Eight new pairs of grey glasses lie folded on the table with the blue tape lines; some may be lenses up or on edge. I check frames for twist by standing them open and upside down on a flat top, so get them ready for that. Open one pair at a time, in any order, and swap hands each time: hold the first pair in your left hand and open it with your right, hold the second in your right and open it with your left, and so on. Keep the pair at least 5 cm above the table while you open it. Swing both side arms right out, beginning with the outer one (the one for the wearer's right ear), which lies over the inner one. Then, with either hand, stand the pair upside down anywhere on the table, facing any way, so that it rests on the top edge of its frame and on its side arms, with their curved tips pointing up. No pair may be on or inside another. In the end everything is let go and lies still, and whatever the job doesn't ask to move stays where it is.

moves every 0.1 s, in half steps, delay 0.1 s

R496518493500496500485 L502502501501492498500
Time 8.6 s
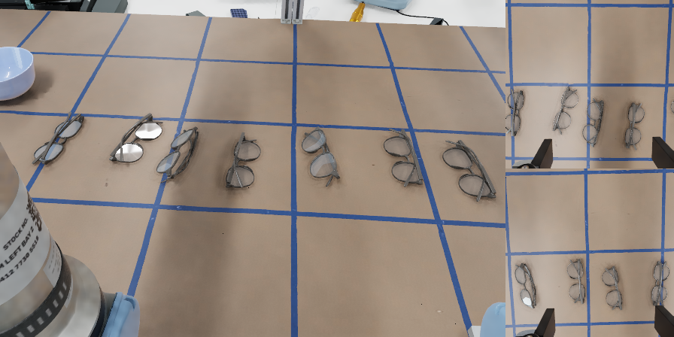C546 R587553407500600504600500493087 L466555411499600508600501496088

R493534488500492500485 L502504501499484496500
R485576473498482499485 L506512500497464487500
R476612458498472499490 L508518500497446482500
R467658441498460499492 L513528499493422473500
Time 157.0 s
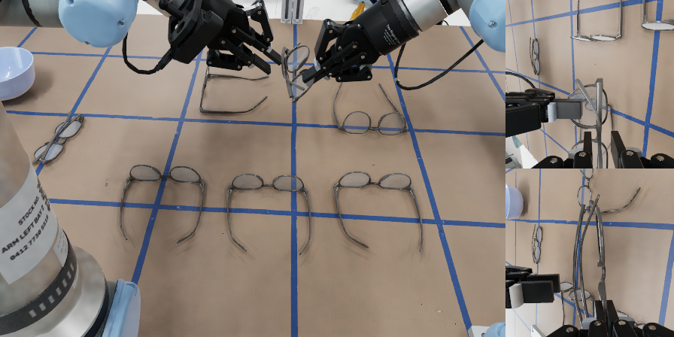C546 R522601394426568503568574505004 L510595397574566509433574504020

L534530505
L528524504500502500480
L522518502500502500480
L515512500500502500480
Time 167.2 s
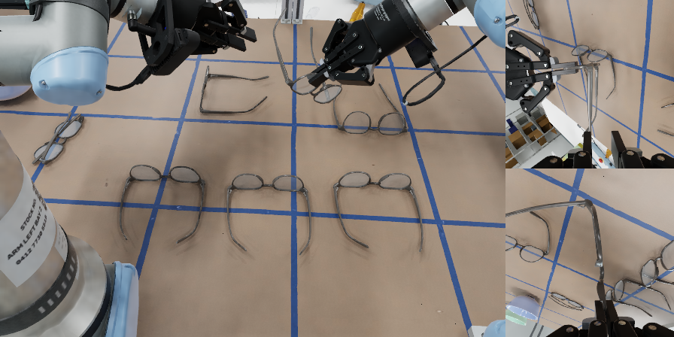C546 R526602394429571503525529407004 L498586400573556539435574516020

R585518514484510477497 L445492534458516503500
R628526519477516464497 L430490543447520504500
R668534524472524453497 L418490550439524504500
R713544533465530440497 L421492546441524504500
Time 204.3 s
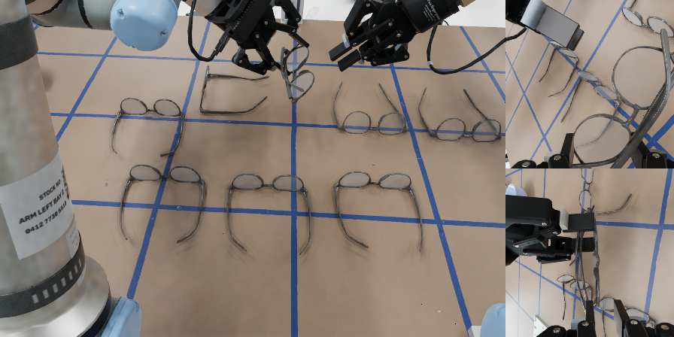C546 R533591393426568503568573506020 L521601410574566510446568451053

R496502499 L501498502
hold
hold
hold
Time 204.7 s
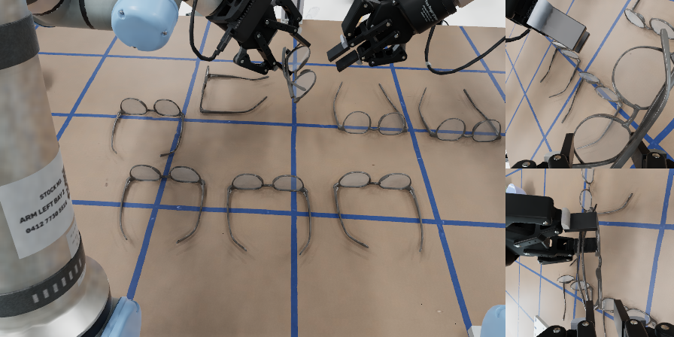C546 R532592393426568503568573506020 L521601410575566510446568451053

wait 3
R492508500
R485514500
R472526503500502500500
R461536506
R455542506
R451546505500504500500
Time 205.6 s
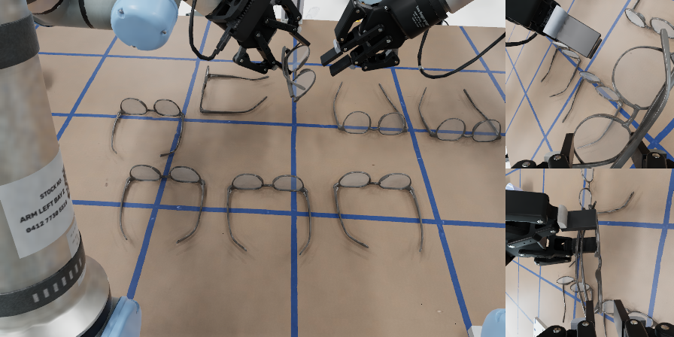C546 R529594393426568503568573506020 L521601410575566510446568451053

R455540504
R462534502
R475522501500502500480
R485514500500500500480
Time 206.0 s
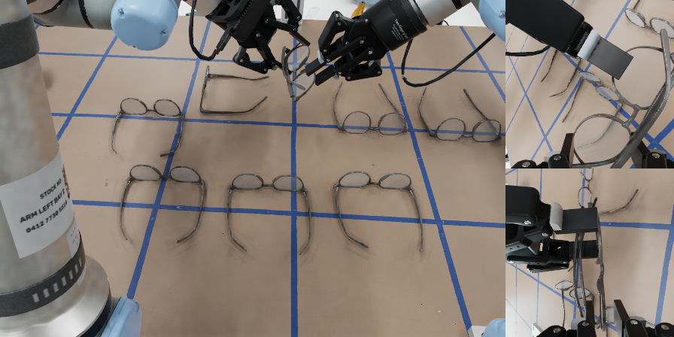C546 R524599393426567504568574505020 L521601410575566510446568451053

R492508500500500500480
R496504501
R498502499500500500488
hold
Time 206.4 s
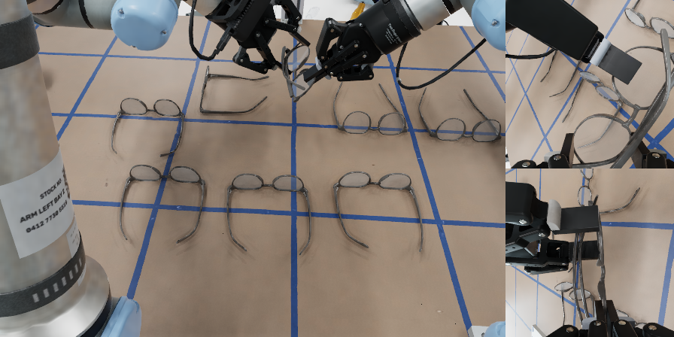C546 R523600393426567504568574505004 L521601410575566510446568451053

hold
hold
L500498500500500500517
L500498500500500500517
L498496499500500500517
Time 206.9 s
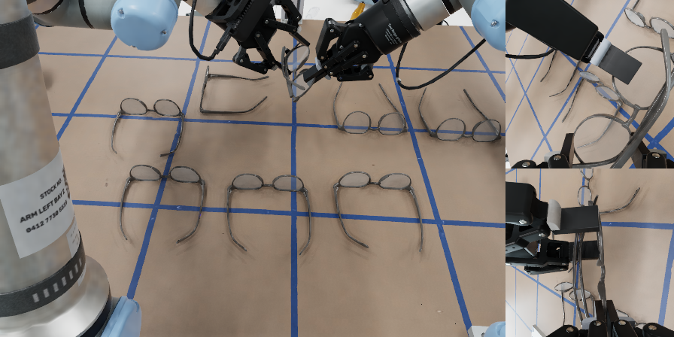C546 R523600393426567504568574505004 L521601411575566510446568451053

L496494499500500500517
L478478496500500500517
L462462495
L446450491504502501500
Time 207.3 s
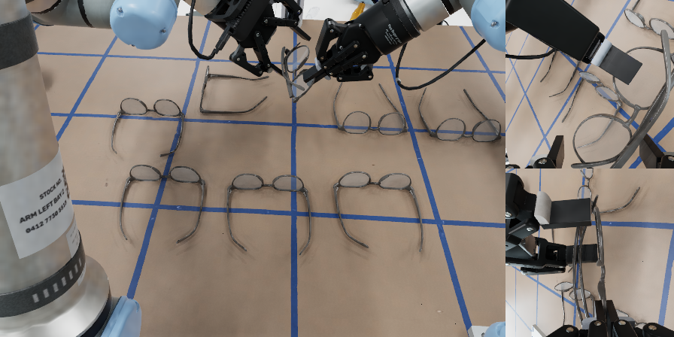C546 R522601393426567504568574505004 L520600410575566510446568450070

L435444486506504502500
L442456469522518504460
L453472453536534506460
L465488438552548508460
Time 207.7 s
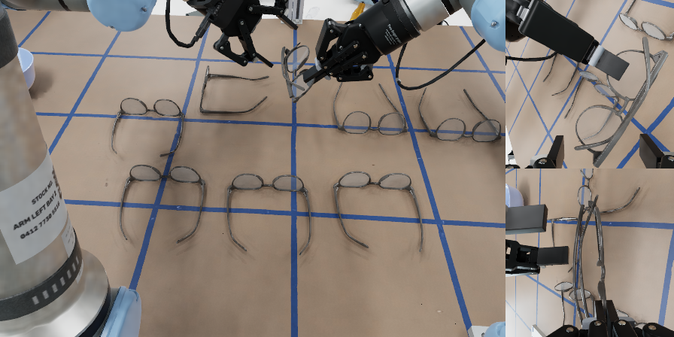C546 R522601393426567504568574505004 L514594409574566510444569454070

L475502426564560510490
L482508431562558509461
L486510438556554507476
L492508456540538505490
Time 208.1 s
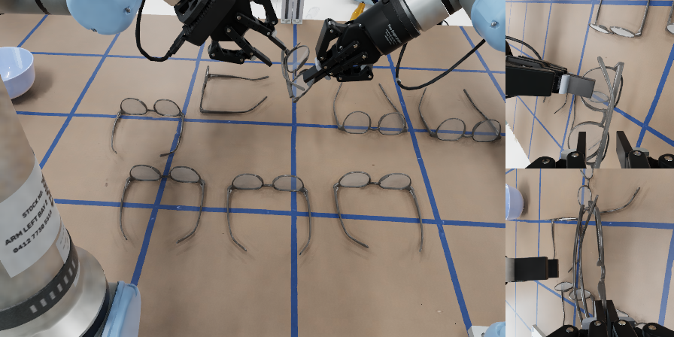C546 R522601393426567504568574505004 L510594401574566509435575485029

L494504471524524503490
L496502484514512502500
L498500491506506502500
L499500496
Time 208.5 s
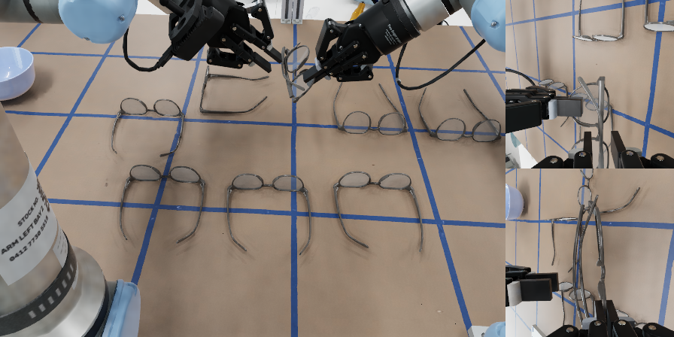C546 R522601393426567504568574505004 L510595397574567508433574503020

hold
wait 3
L510508503502502499500
L519518505504504495500
L527526508504504495500
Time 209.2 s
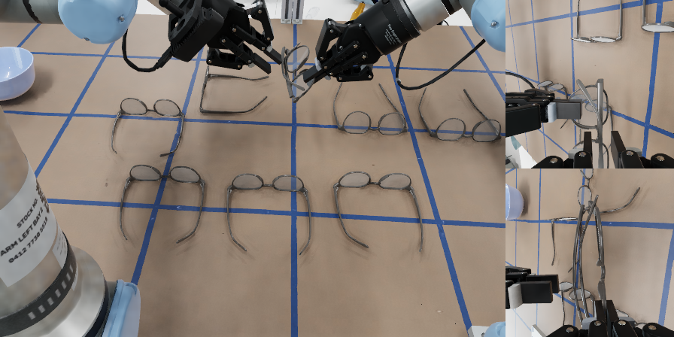C546 R522601393426567504568574505004 L510595396574567508433574504020

L533532507502504494500
L526528503501502496480
L520520502501502498480
L512514501501500498480
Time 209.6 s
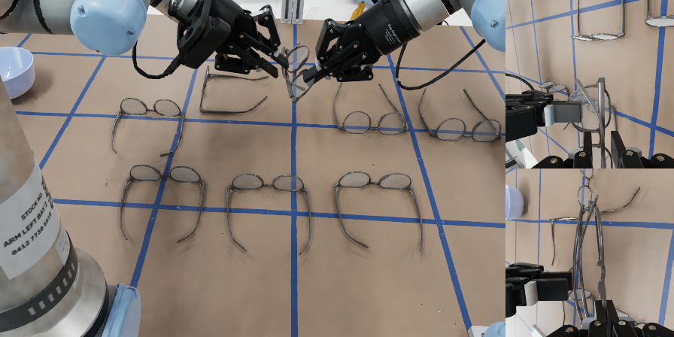C546 R522601393426567504568574505004 L513598397575565508434575506020

L506508500
R499500502504496499497 L498498499494502500490
R499500502509492498497 L490490497489506501500
R499500502521480500497 L476472495481514503500
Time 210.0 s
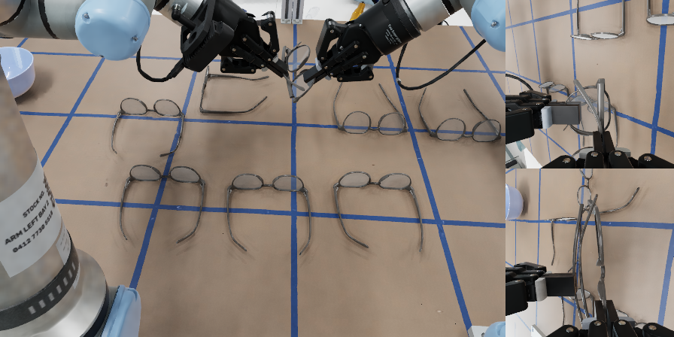C546 R523601393426568504568573505004 L514599397575565508434575506003

R499500502530472498497 L464456494472522505500
R499500502542462499497 L451440490462528508497
R499500502551454498497 L441428488454534510497
R498500501555450497497 L436420484447536510497
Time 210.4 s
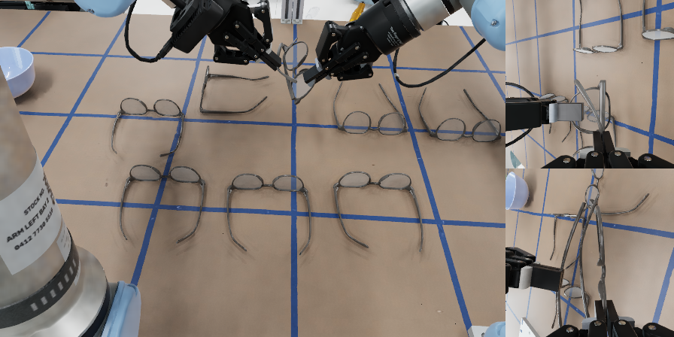C546 R523601393426568503567572520004 L510594397574567494433574504003

R498500501559446498497 L435416482443538509497
R498500501557448497497 L439422481445538510497
R498500499554450499497 L443428480448536508497
R498500499544460498497 L457442484457530506497
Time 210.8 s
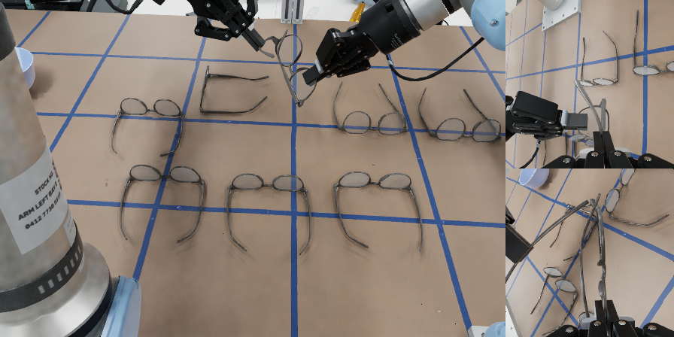C546 R523601393426568504560563550004 L503585395568566468430571498003

R500500500536468498497 L466456486463522504497
R500500500523478498497 L477472492477514502497
R498500499515486500497 L487484496485508502497
R498500499508492500497 L492492498492504500517
